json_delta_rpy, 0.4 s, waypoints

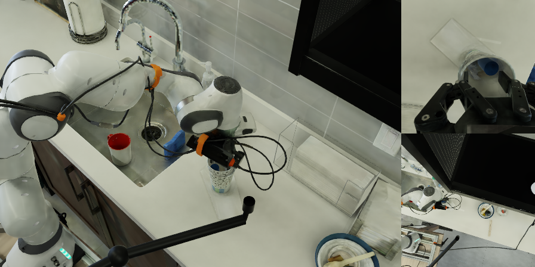R 490 -282 126, 0 1 -100, -11 99 1, 54. Camera -153 -737 1203, 49 42 -76, 64 -77 0

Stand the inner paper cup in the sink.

{"arm": {"position": {"x": 2.5, "y": -2.6, "z": 11.9}, "rotation": {"roll": -0.2, "pitch": 0.3, "yaw": 0.0}}}
